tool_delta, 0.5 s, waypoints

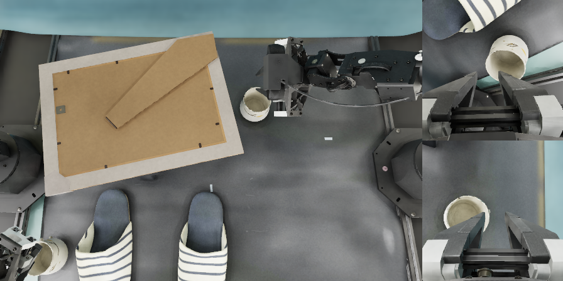R 102 575 308, -60 74 30, -1 -39 92, 25. L -340 570 -52, 8 95 29, -49 29 -82, 27. Camera 681, -1 96 29, 100 1 0

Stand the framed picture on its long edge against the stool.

R529505490480528453501 L512453499544492493507
